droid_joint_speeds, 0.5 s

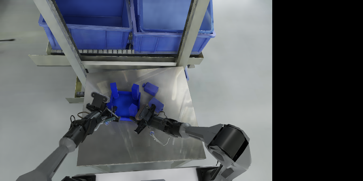R joints 44 104 -42 -21 -29 13, 307 35 45, 51 69 -51, -80 60 1, 31. L joints -21 78 -40 -24 13 29, 329 149 108, 64 -34 -69, 47 88 0, 30. Camera -7 32 849, 49 -1 -87, -6 -100 -2

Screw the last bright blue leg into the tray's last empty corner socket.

[0.01, 0.00, 0.00, 0.01, 0.00, -0.01, 0.69, 0.38, 0.14, -0.14, -0.78, 0.60, 1.42, 1.00]
